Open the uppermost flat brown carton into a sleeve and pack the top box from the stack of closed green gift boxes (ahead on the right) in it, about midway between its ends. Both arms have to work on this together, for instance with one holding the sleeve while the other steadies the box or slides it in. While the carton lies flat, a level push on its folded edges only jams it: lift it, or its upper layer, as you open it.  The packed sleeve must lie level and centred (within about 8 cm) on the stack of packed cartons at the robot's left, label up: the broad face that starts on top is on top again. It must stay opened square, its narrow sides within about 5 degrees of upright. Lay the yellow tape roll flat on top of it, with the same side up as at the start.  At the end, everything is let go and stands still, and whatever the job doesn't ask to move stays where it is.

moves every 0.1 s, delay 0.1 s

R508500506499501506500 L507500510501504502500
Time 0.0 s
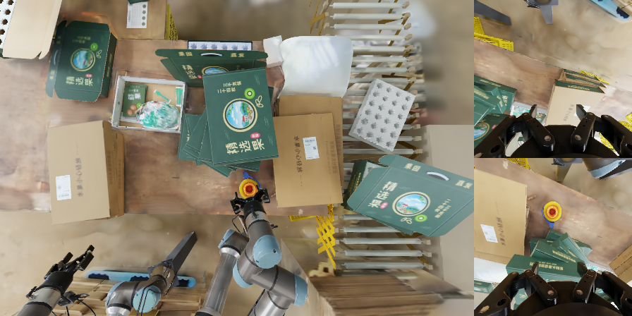C585 R511698235486586549406503467088 L340700171485587547405501468087

R516500512497501513500 L515500519502507505500
R532501524494502525500 L529499538505515510491
R545500534492503535500 L541499554507521514491
R558500543490504545500 L553499569509527518483
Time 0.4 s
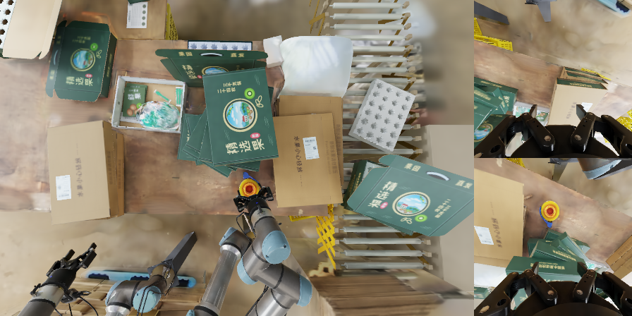C585 R516698238475586545406490468088 L344700176484585551403497475087

R567498550489506552500 L561499579510531520483
R574497554488507556500 L566499585511533522483
R578497557487507559500 L569499588511534523485
R580497558487507560500 L571499589511535524484
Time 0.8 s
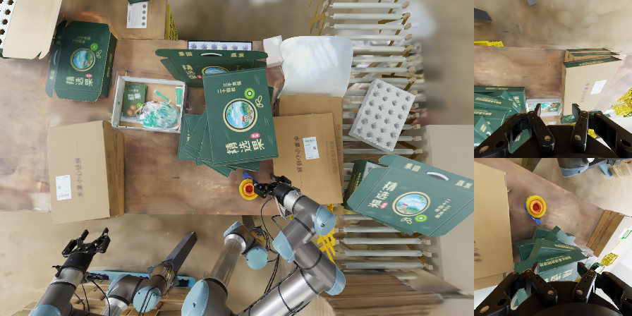C585 R531699250442572538418448475088 L358700196485578561402481500070

R582497559487507560500 L572499590511535524486
R583497559486507560500 L572499590511535524484
R583498559486507560500 L572499591511535524486
R579500562487507557500 L572498591512535524484
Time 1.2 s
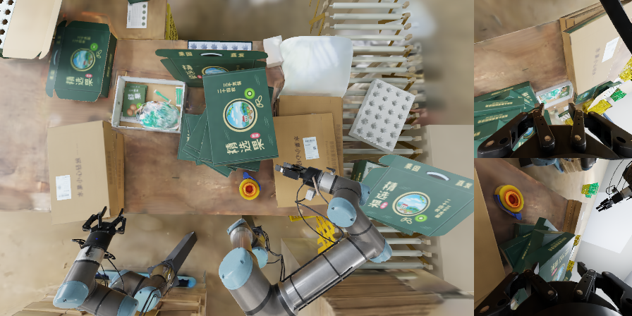C585 R549698264415540534453412487088 L375700218490569571411461525056

R574503565487507554500 L572498591512536524485
R554512575490506541500 L572498591512536523484
R534521585493505529500 L573498590512536523486
R514529594496504517500 L573498590512536523484
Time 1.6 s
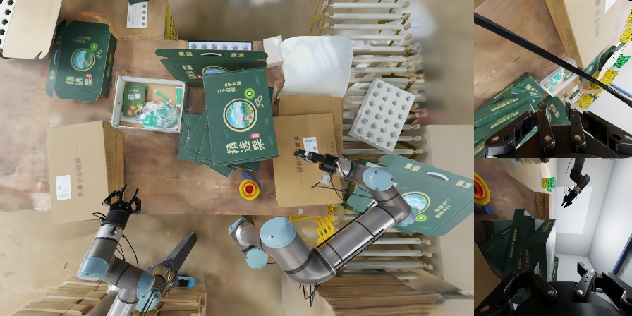C585 R565699280407506537492400498088 L392699240500561579432442545041

R500535600498503509500 L573499590512536524486
R492537603499502504500 L572499591512535524484
R488539605 L572499591512535524485
R486537598500502501500 L571499591512535524484
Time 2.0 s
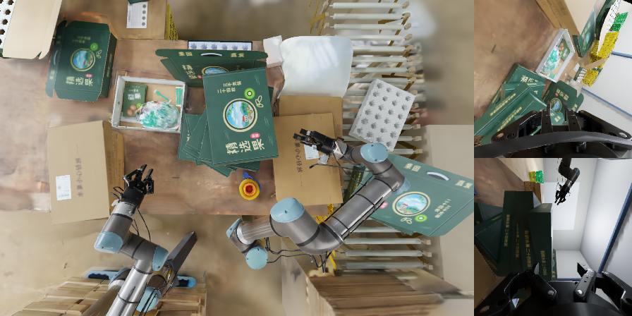C585 R565706304408500539500400500088 L409699261513555583460427555027

R486534592 L571500591512535524485
R488528574 L571500590512536524484
R490523558 L571500590512536523486
R493516538 L569506589511533521485
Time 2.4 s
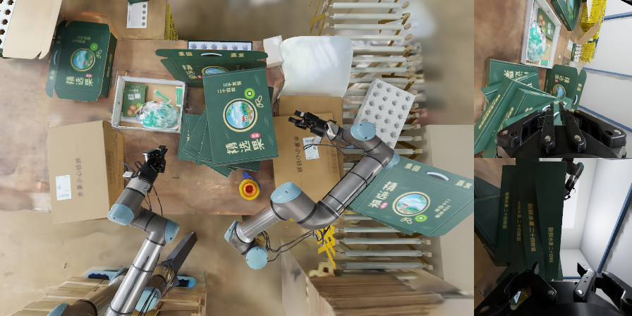C585 R563714325408500540500400500088 L426699283527551582492417555013

R495510523 L566512588510530520486
R497506513 L561525587507523515492
R498503507 L556536585506517512493
R499502503 L549544578503511507500
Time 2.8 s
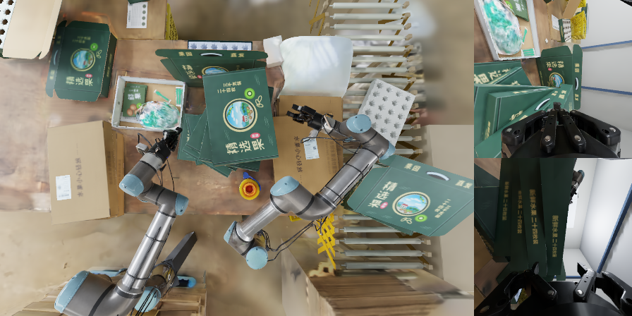C585 R562716330408500540500400500088 L440701302537550578515414548001

R499501502 L542548572502506504500
L533543557501503502500
L526536545
L517525529
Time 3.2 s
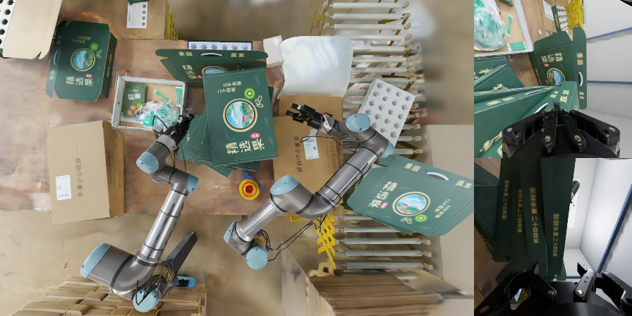C585 R561716331408500540500400500088 L451712321540550577523414545000

L511516518
L506509510
L503505505
L502503503
